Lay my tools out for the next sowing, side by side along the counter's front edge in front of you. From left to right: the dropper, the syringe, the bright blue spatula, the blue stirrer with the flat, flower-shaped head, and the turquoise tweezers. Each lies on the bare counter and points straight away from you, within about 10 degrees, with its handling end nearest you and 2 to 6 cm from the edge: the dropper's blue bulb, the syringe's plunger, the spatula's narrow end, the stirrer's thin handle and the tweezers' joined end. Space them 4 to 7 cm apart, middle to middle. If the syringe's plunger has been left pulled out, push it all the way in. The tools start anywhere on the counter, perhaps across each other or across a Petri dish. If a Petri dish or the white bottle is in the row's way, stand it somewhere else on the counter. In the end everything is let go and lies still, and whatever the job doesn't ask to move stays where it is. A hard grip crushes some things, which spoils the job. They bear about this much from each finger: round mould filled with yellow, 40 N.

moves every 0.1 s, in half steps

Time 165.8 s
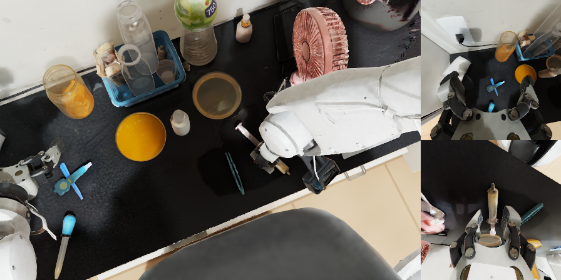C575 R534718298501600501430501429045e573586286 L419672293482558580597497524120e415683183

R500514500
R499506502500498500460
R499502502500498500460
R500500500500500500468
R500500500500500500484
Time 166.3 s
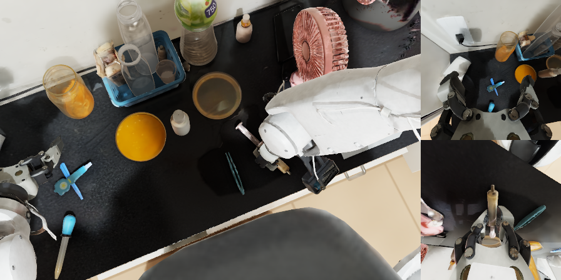C575 R534720299501600501430501428017e573587286 L419672293482558580597497524120e415683183

R500500500500500500484
R500500500500500500484
R500492500
R500484500
R492450498499508498490
R484420497495516494490
R458398500486538490490
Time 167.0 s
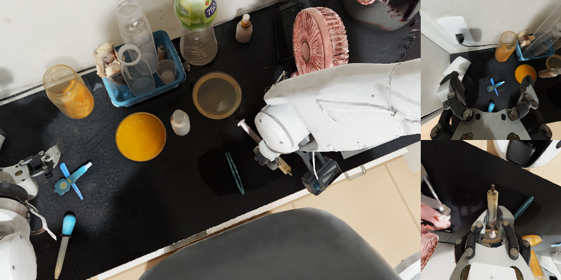C575 R533708297506600495422501437017e574582282 L419672293482558580597497524120e415683183

R438392498479560486490
R419412499474572488490
R418436495468576489490
R419470493464578494490
R417492492463578499490
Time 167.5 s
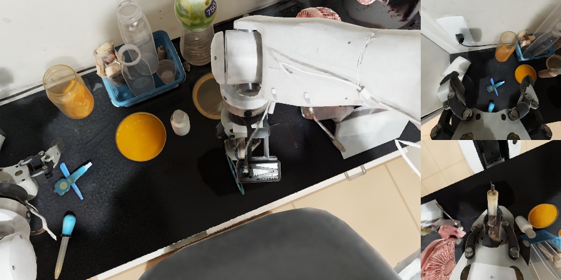C575 R514691294501592462400501501017e566583282 L419672293482558580597497524120e415683183

R424500490461578505490
R425502493464580510490
R427502493466582517490e498510508
R429502492467580520490e498500499
R436502492471578521490
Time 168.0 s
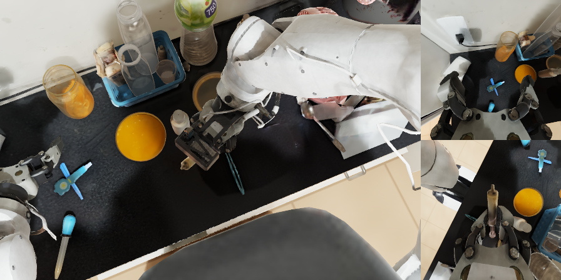C575 R493691291452573451428500570017e566588287 L419672293482558580597497524120e415683183

R432500490473578528490
R433500489478578531490
R434502485482578534490
R435502479487578536490e536554540
R433500474491578537490e521590556
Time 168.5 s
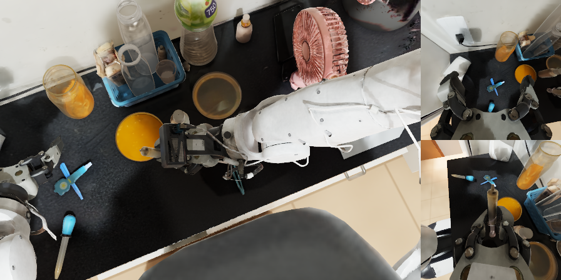C575 R475691293412548492489497599017e572592291 L419672293482558580597497524120e415683183

R434498468495570538490
R439502465498564535490
R460510467496538522490
R475514470495516511490
R493522494501508504490
